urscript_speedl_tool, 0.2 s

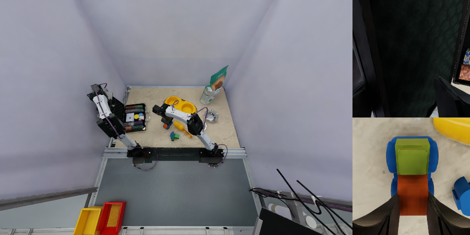R -79 888 420, 14 97 20, 84 -1 -54, 29. L -563 759 472, -36 91 22, 93 34 10, 66. Camera 959, 0 88 48, 100 0 0

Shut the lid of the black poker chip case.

speedl(in_tool([0.109, 0.132, -0.071, -0.01, 0.28, -0.01]), a=5) # right
rq_move(255) # right
speedl(in_tool([0.005, 0.066, -0.018, 0.17, 0.02, 0.05]), a=5) # left
rq_move(57) # left
